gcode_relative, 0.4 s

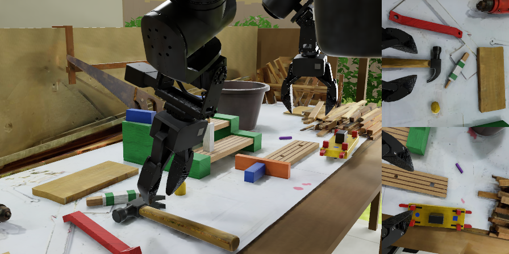R 167 -161 110, 1 -15 -99, -98 -20 2, 85. L 229 396 52, 34 -2 -94, -4 -100 0, 49. Camera -233 945 351, 56 -79 -23, -81 -58 0

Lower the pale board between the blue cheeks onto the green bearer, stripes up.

T1 G91 G1 X25.6 Y28.7 Z-50.3 A-4.3 B-1.6 C-8.8 S86.5
T2 G91 G1 X0.0 Y0.0 Z0.0 A0.0 B0.0 C0.0 S49.5
